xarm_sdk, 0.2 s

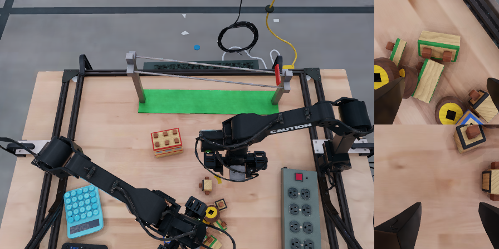R -49 -123 90, -25 1 -97, 3 100 0, 55. L -241 2 105, -19 -39 -90, -84 54 -5, 80. Camera -304 2 1023, 41 1 -91, 0 -100 -1
right.set_servo_cartesian([-49.1, -123.3, 89.7, 179.8, -14.7, 178.5])
right.set_gripper_position(591)
left.set_servo_cartesian([-241.4, 2.1, 104.9, -176.6, -25.4, -124.5])
left.set_gripper_position(850)

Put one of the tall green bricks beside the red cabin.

right.set_servo_cartesian([-49.1, -123.3, 89.8, 179.9, -14.6, 178.5])
right.set_gripper_position(599)
left.set_servo_cartesian([-245.0, -10.6, 95.8, -176.3, -25.0, -126.9])
left.set_gripper_position(795)
